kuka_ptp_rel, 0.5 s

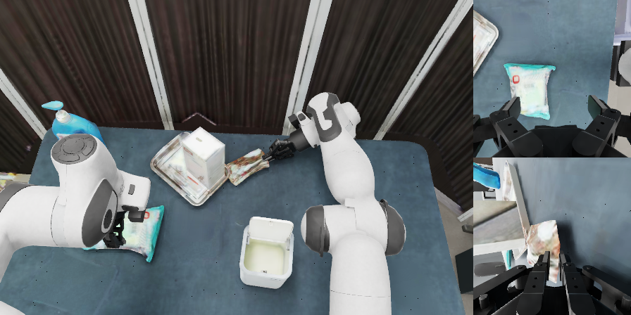R joints 0 74 -8 -50 59 88 -86, 686 -95 33, -29 81 -51, 15 -49 -86, 12. L joints 0 -40 1 -154 1 112 45, 325 258 312, -3 0 -100, -100 -1 3, 85. Camera 57 -13 1129, 49 2 -87, 6 -100 1

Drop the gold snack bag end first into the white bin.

R: PTP_REL {A1 -1.13, A2 -13.37, A3 -2.07, A4 -15.12, A5 -0.72, A6 -1.23, A7 -3.20}
R: GRIP(0.4)
